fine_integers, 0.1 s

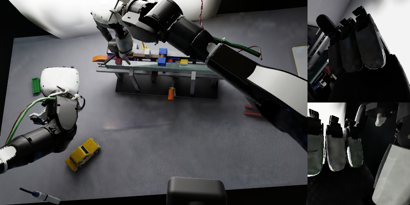R 487 219 222, -55 54 -64, -72 -69 3, 49, tips 47 110 71, 50 38 77, 23 76 8, 36 74 -7, 49 74 -22. L 357 354 139, 18 -21 -96, 94 31 11, 29, tips 27 -107 64, 26 -52 66, 13 -81 2, 28 -79 -10, 44 -78 -23. Camera 142 22 852, 28 12 -95, 7 -99 -11
48698,21891,22236,-23883,10356,11313,4852,4688,11036,7108,5019,3754,7666,2319,7568,826,3571,7439,-717,4889,7449,-2219,35740,35404,13927,16955,23101,-964,2932,2667,-10677,6394,2623,-5194,6646,1278,-8067,249,2832,-7934,-1027,4408,-7801,-2298

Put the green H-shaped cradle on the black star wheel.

48737,21974,22946,-23879,10351,11307,5625,4693,11001,7103,5019,3754,7666,2325,7569,831,3570,7439,-718,4888,7449,-2220,35741,35398,13917,16957,23095,-962,3536,2667,-10655,6391,2620,-5279,6622,1280,-8068,252,2840,-7934,-1016,4408,-7801,-2299
